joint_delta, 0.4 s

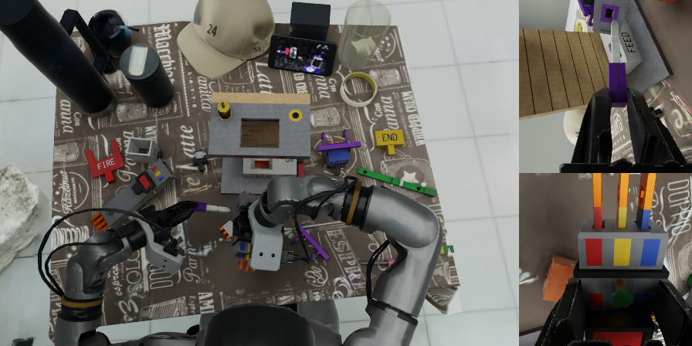R joints -92 -42 78 -7 15 -21 66, 198 38 126, -20 37 -91, 8 93 36, 44. L joints 5 60 19 -19 5 -41 -54, 242 143 145, 51 -74 -44, -36 28 -89, 12. Camera 103 1 873, 27 2 -96, 1 -100 -2

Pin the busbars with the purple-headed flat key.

R501500500500500500500456 L443495482527561418526488
